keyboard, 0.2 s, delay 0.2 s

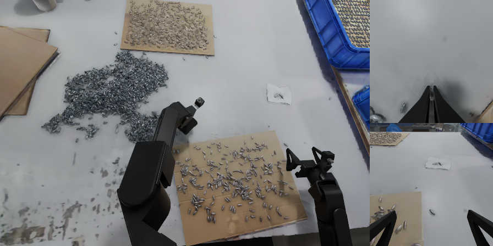R 502 727 226, -7 35 93, 100 -1 8, 99. L 78 806 349, 20 96 19, 69 0 -72, 5. Camera 820, 9 91 40, 100 -10 0

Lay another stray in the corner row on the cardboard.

R> x1 L> d1 r16 w5 x5
